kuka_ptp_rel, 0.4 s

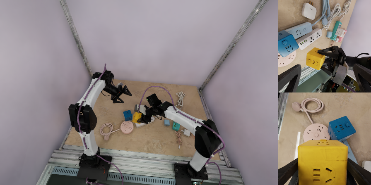R joints 41 104 79 -35 -30 -40, 278 52 149, 0 67 -74, 100 0 -1, 60. L joints -4 111 109 -84 49 -18, 362 152 249, -1 -76 -65, 21 -64 74, 85. Camera -90 42 871, 64 3 -77, 9 -100 3

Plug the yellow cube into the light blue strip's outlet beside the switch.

R: PTP_REL {A1 -5.17, A2 0.19, A3 0.60, A4 3.85, A5 -1.01, A6 5.57}
R: GRIP(18.7)
L: PTP_REL {A1 -3.90, A2 -0.90, A3 -3.92, A4 4.19, A5 0.39, A6 0.01}
L: GRIP(85.8)
